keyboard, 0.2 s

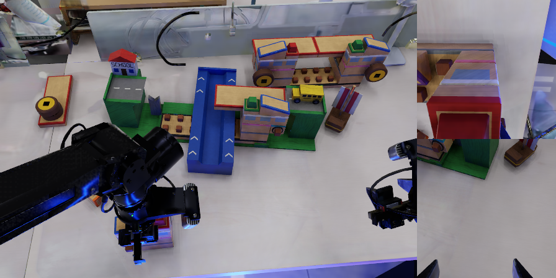R 307 532 265, -20 71 67, 96 0 28, 54. L -109 622 229, 1 100 0, 11 0 -99, 31. Camera 710, 1 83 56, 100 -1 0

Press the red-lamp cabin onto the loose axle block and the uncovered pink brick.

L> d4 r8 w3 i1 l1 z23
